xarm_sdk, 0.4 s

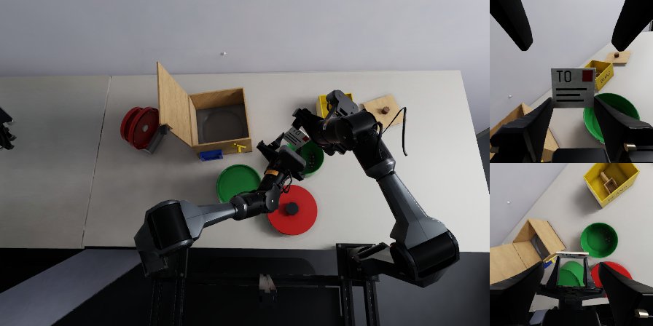R 324 -128 279, 35 27 -90, -48 -77 -42, 84. L 324 -86 199, 86 -39 -31, -50 -76 -41, 63. Camera -1 1 1031, 30 5 -95, 1 -100 -5
right.set_servo_cartesian([323.9, -128.2, 279.0, -155.0, -7.8, -35.6])
right.set_gripper_position(717)
left.set_servo_cartesian([323.5, -85.6, 198.6, -127.4, -58.9, -81.3])
left.set_gripper_position(533)

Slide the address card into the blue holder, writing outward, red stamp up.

right.set_servo_cartesian([324.5, -124.5, 273.2, -155.0, -7.1, -35.5])
right.set_gripper_position(718)
left.set_servo_cartesian([322.4, -82.7, 201.8, -125.1, -59.4, -82.5])
left.set_gripper_position(187)
